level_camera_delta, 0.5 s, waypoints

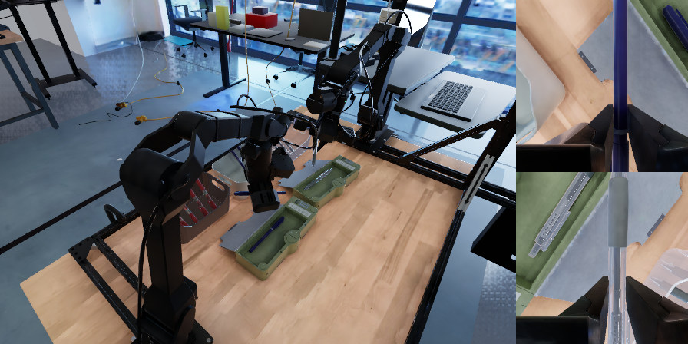R 187 515 744, -21 98 -1, -96 -20 17, 10. L -2 511 532, -1 97 22, 22 22 -95, 8. Camera 629, 0 64 77, 100 0 0

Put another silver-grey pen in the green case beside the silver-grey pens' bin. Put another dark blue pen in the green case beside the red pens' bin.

R522518451480540495490 L526520444497464481492
